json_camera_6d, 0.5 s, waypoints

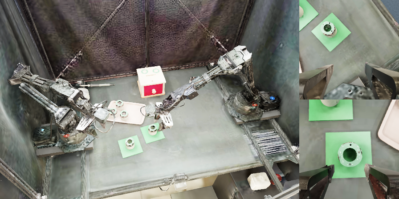R 40 135 1188, -39 69 61, -30 -72 63, 52. L -222 145 1033, 35 72 60, -40 69 -60, 52. Camera 1040, 0 -66 -75
{"right": {"position": [0.040, 0.135, 1.188], "rotation": [-0.871, -0.061, -0.487, -0.299, -0.721, 0.626], "gripper": 0.052}, "left": {"position": [-0.222, 0.145, 1.033], "rotation": [0.846, 0.028, -0.533, -0.402, 0.691, -0.601], "gripper": 0.052}}

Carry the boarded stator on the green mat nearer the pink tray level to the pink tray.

{"right": {"position": [0.015, 0.159, 1.206], "rotation": [-0.870, -0.062, -0.489, -0.300, -0.721, 0.625], "gripper": 0.053}, "left": {"position": [-0.222, 0.145, 1.033], "rotation": [0.846, 0.029, -0.533, -0.402, 0.691, -0.601], "gripper": 0.053}}
